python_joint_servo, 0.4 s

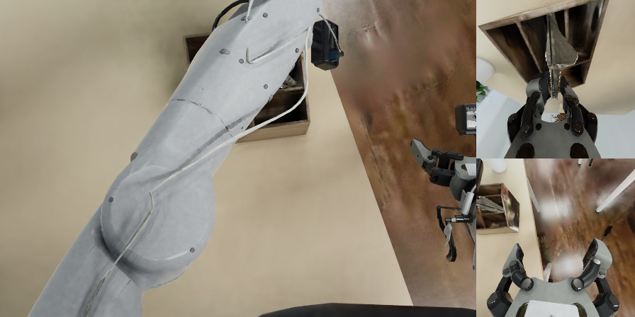R joints -90 -79 93 -126 -77 -2 64, 454 -244 198, 80 11 -59, 14 -99 0, 121. L joints 3 -108 12 -7 24 -57 -63, 566 61 140, 9 14 -99, -99 -6 -10, 18. Camera 185 53 1017, 26 2 -97, 7 -100 0
right.servo_j([-1.565, -1.373, 1.616, -2.208, -1.343, -0.036, 1.114])
right.gripper.move(0.121)
left.servo_j([0.047, -1.879, 0.216, -0.125, 0.423, -0.993, -1.096])
left.gripper.move(0.018)

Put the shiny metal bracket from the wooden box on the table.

left.servo_j([-0.039, -1.661, 0.141, -0.534, 0.303, -0.846, -1.298])
left.gripper.move(0.000)
